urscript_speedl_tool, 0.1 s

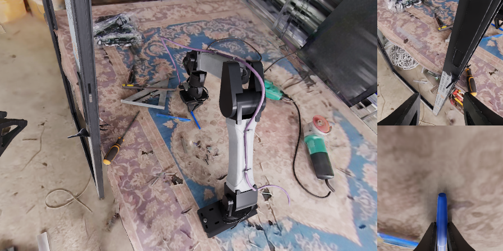R 146 659 481, 6 99 -14, 92 0 39, 8. L -273 378 197, 29 57 77, 94 -2 -34, 39. Camera 675, 17 84 51, 98 -20 0

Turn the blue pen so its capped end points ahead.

speedl(in_tool([0.002, 0.005, -0.005, -0.01, 0.04, -0.02]), a=5) # right
rq_move(196) # right
speedl(in_tool([0.000, 0.000, 0.000, 0.00, 0.00, 0.00]), a=5) # left
rq_move(147) # left
